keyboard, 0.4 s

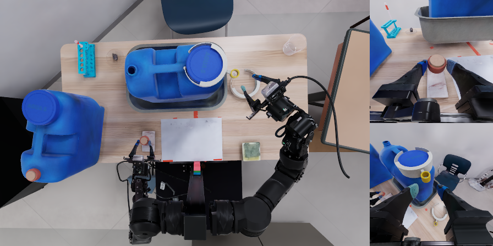R 161 773 107, -64 37 67, 72 -1 70, 41. L -235 1116 -112, 6 26 97, 100 0 -6, 43. Camera 1214, -4 100 -3, 100 4 0

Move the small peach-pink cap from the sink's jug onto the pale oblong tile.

L> d2 f30 s9 x7
